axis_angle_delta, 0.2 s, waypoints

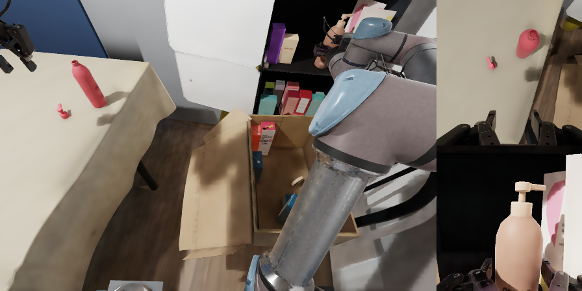R 887 -439 97, 97 -15 -18, -16 -99 0, 71. L 510 498 262, -3 2 -100, 11 -99 -2, 53. Camera 72 -12 559, 57 3 -82, 2 -100 -2

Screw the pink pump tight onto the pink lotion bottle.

right position: -6.6 0.8 0.8; rotation: -0.52 -0.86 0.00 0.2; gripper: 7.1
left position: 0.0 0.0 0.0; rotation: -0.04 0.33 0.94 0.1; gripper: 5.2
